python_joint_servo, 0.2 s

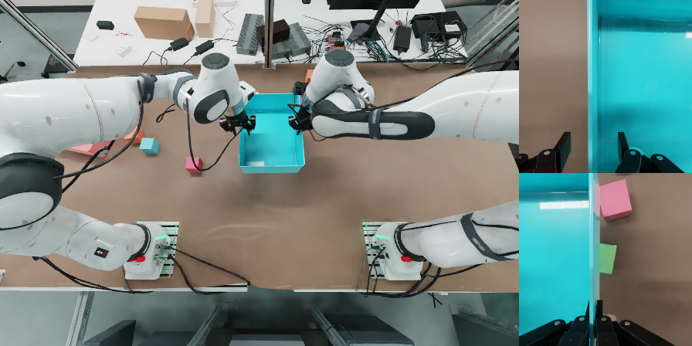R joints 16 7 27 -121 1 132 43, 414 -118 215, 0 11 -99, -1 -99 -11, 5. L joints -19 9 -24 -120 -2 131 -44, 417 114 207, 0 -9 -100, 0 -100 9, 53. Camera -9 32 938, 32 2 -95, 0 -100 -2
right.servo_j([0.287, 0.117, 0.471, -2.120, 0.018, 2.309, 0.747])
right.gripper.move(0.005)
left.servo_j([-0.335, 0.157, -0.417, -2.088, -0.027, 2.288, -0.763])
left.gripper.move(0.053)

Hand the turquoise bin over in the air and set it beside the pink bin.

right.gripper.move(0.000)
left.servo_j([-0.336, 0.153, -0.418, -2.086, -0.028, 2.281, -0.765])
left.gripper.move(0.012)
